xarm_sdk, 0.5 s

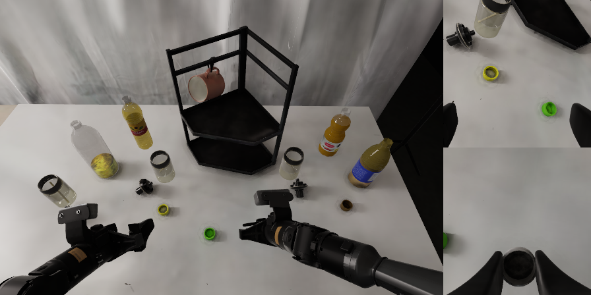R 244 -78 88, 46 24 -85, 20 -97 -17, 28. L 194 227 181, 71 -28 -65, -1 -92 38, 100. Camera 2 1 717, 62 5 -79, 5 -100 -3
right.set_servo_cartesian([243.8, -78.2, 88.3, -169.0, -29.6, 6.2])
right.set_gripper_position(241)
left.set_servo_cartesian([193.8, 227.1, 180.6, 149.6, -41.2, 20.5])
left.set_gripper_position(850)

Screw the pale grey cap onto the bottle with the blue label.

right.set_servo_cartesian([252.0, -72.2, 120.1, -151.0, -35.6, -3.5])
right.set_gripper_position(203)
left.set_servo_cartesian([211.3, 169.4, 199.4, 137.8, -17.0, 28.4])
left.set_gripper_position(717)
